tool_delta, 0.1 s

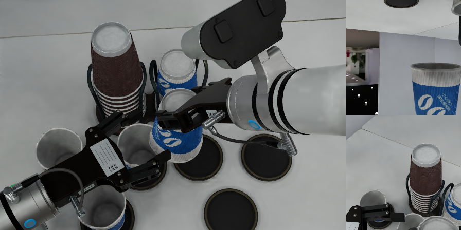R 14 517 290, -47 78 42, 76 11 65, 55. L -34 531 251, 85 0 53, -53 0 85, 63. Camera 782, 0 88 47, 100 0 0

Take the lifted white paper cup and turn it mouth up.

R493497498500500501497 L501500506500500500499
